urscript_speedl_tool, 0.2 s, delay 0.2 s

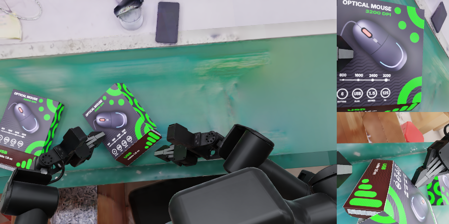R -23 1001 50, -76 64 -10, 11 28 96, 0. L -214 1007 104, 55 70 45, 63 1 -77, 0. Camera 1080, 0 98 18, 100 0 0

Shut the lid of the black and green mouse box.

speedl(in_tool([0.025, 0.078, 0.070, 0.00, 0.00, 0.00]), a=5) # right
rq_move(255) # right
speedl(in_tool([0.000, 0.000, 0.000, 0.00, 0.00, 0.00]), a=5) # left
rq_move(255) # left
